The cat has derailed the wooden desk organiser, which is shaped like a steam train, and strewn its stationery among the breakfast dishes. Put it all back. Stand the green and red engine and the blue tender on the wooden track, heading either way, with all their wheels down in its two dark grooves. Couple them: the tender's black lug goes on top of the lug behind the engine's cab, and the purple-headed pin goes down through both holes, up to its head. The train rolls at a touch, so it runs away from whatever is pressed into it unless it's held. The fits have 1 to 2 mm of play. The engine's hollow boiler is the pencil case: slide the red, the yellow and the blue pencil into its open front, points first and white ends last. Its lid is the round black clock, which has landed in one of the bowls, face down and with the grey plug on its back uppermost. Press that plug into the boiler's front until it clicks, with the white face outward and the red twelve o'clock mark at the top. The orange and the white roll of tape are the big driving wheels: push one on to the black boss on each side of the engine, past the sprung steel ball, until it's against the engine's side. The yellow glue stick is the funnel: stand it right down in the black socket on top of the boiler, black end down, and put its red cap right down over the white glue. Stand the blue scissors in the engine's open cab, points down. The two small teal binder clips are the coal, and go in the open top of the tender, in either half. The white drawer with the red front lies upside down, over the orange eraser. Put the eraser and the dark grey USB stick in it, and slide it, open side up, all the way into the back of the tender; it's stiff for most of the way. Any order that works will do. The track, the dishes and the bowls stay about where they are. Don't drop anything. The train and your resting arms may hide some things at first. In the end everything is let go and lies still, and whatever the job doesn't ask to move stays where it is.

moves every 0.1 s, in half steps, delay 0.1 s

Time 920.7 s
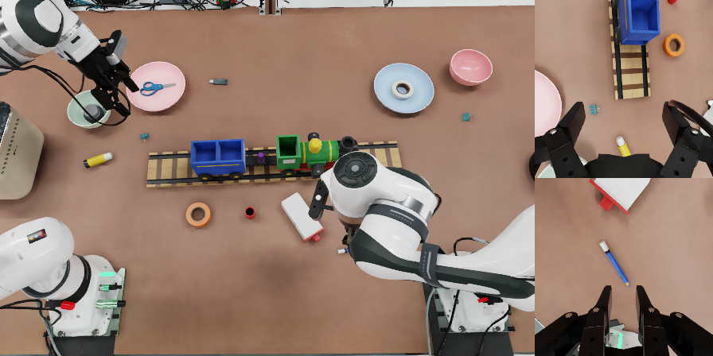C569 R552725301520598497526498596028e628595257 L409701380537589475498474403087e377593285

R472622452494436500500
R470618456490446498500
R468592462488462498500
R466568470488476500500
R466540476490490502500
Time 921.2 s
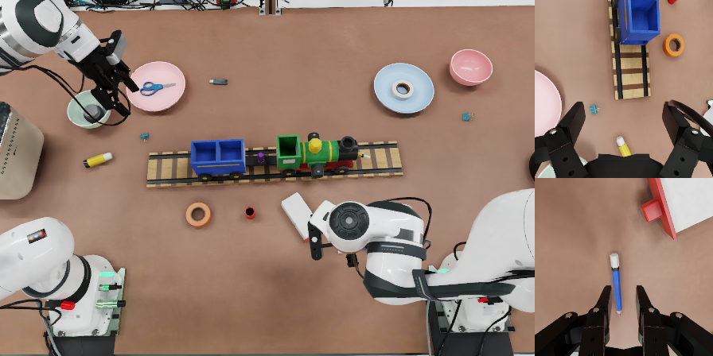C569 R552745296520598507488496599028e619594269 L409701380537589475498474403087e377593285

R466518482492496502500
R468502486
R468494490
R468494492
R468494492
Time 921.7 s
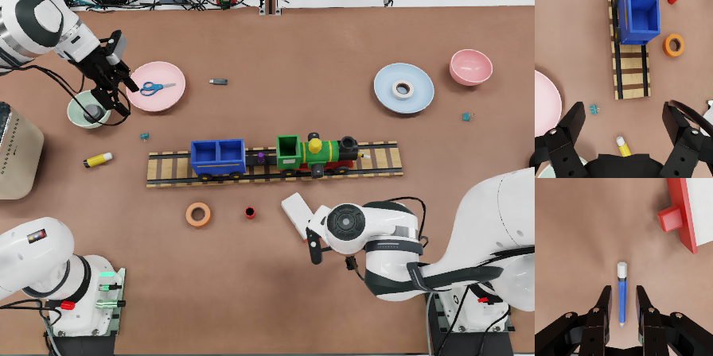C569 R552749294520598504485499599028e615595277 L409701380537589475498474403087e377593285

R472496492
R482500492
R494502494
R502502496
R506502500
